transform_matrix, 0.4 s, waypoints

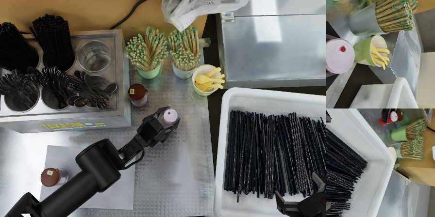R 256 -438 248, 76 28 -59, 37 -93 3, 107. L 479 -126 110, 59 -67 -44, -77 -63 -8, 41. Camera 273 -88 1159, 22 -1 -98, -6 -100 0
right matrix: 0.537 0.374 0.756 0.256 0.245 -0.927 0.285 -0.438 0.807 0.033 -0.589 0.248; gripper: 0.107
left matrix: 0.228 -0.774 0.590 0.479 -0.389 -0.628 -0.674 -0.126 0.892 -0.076 -0.445 0.110; gripper: 0.041

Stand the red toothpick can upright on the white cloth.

left matrix: 0.309 -0.622 0.719 0.376 -0.304 -0.781 -0.545 -0.009 0.901 -0.050 -0.431 0.070; gripper: 0.027
